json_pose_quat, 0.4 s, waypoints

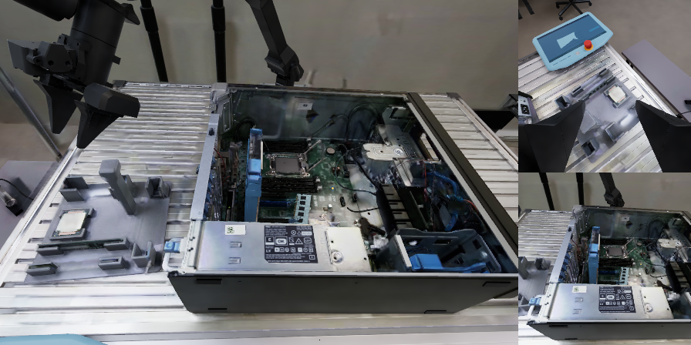R 567 -70 197, 66 7 -75, 5 -100 -5, 61. Camera 668 330 471, -57 -34 -75, -56 82 6
{"arm": {"position": [0.567, -0.070, 0.197], "rotation": [0.030, -0.934, -0.014, -0.355], "gripper": 0.061}}

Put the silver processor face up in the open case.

{"arm": {"position": [0.624, -0.092, 0.242], "rotation": [0.018, -0.870, 0.191, -0.453], "gripper": 0.064}}
